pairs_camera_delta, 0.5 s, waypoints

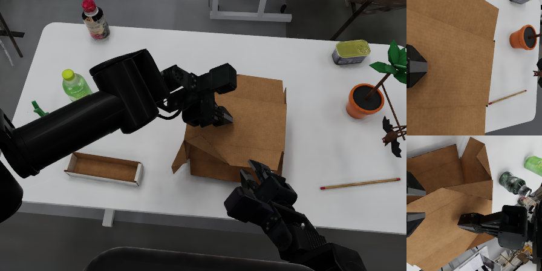R 105 77 742, -30 -52 80, 56 -78 -29, 22. L 53 -37 812, 65 30 70, -1 92 -39, 0. Camera 896, 0 -39 -92

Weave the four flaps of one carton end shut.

R: position x=-10 y=-40 z=+7 rotation rx=-20.8 ry=-19.7 rz=+28.6 grip=-22 | L: position x=-2 y=+2 z=+3 rotation rx=-0.2 ry=-0.5 rz=-0.1
